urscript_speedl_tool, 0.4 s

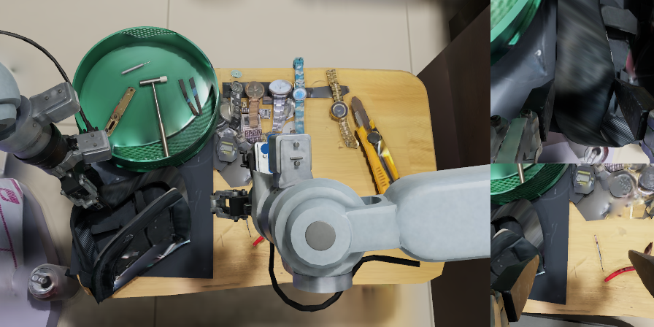R 71 763 135, -16 95 26, 98 14 10, 80. L -158 881 151, 39 88 -28, 33 -41 -85, 50. Camera 914, 9 97 24, 100 -9 0

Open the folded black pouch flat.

speedl(in_tool([0.001, 0.001, 0.000, 0.00, 0.00, 0.00]), a=5) # right
rq_move(53) # right
speedl(in_tool([-0.075, 0.062, -0.016, 0.13, 0.24, -0.48]), a=5) # left
rq_move(235) # left
